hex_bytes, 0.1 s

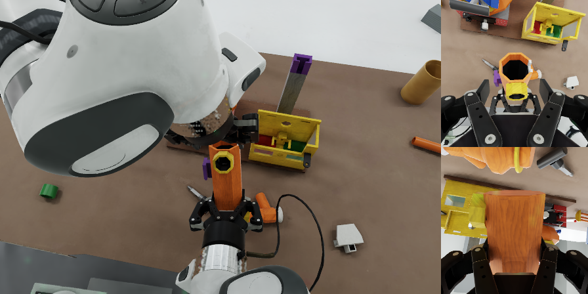R 23 593 190, 10 53 84, -99 12 4, 59. L 2 435 231, 16 97 20, 99 -15 -6, 74. Camera 763, 1 89 46, 100 -1 0

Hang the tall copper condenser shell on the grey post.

8047FF803800800800C7C7FC80580B7F98027FC265
